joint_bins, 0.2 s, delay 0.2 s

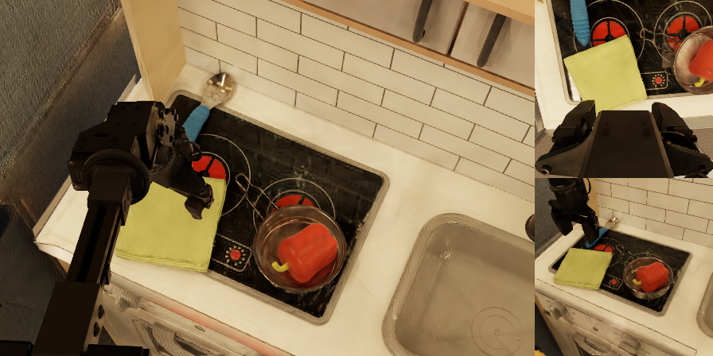R joints 24 1 26 -4 58 27, 266 99 115, 10 -5 -99, -5 -100 5, 56. Camera 9 -132 865, 38 19 -91, 45 -90 0

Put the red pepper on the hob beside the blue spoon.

88 133 123 136 132 111 255
